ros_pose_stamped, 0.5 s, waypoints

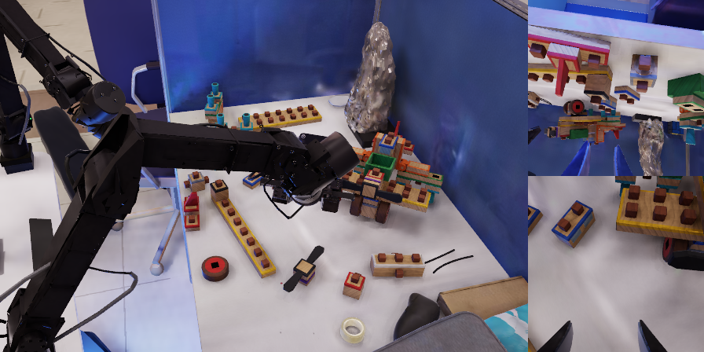R 526 -201 117, 40 53 -75, 79 -62 -2, 47. L 297 25 119, 70 -20 -69, 15 98 -13, 19. Camera 161 -819 740, 31 71 -63, 92 -40 0
right_pose: {position: {x: 0.5261, y: -0.2007, z: 0.1170}, orientation: {x: -0.842, y: -0.407, z: -0.314, w: 0.162}}
right_gripper: {position: 0.0470}
left_pose: {position: {x: 0.2970, y: 0.0250, z: 0.1187}, orientation: {x: 0.046, y: 0.917, z: -0.091, w: 0.385}}
left_gripper: {position: 0.0195}

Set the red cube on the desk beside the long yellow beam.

right_pose: {position: {x: 0.5267, y: -0.3301, z: 0.0915}, orientation: {x: -0.890, y: -0.362, z: -0.256, w: 0.109}}
right_gripper: {position: 0.0475}
left_pose: {position: {x: 0.2969, y: 0.0250, z: 0.1185}, orientation: {x: 0.046, y: 0.917, z: -0.091, w: 0.385}}
left_gripper: {position: 0.0204}
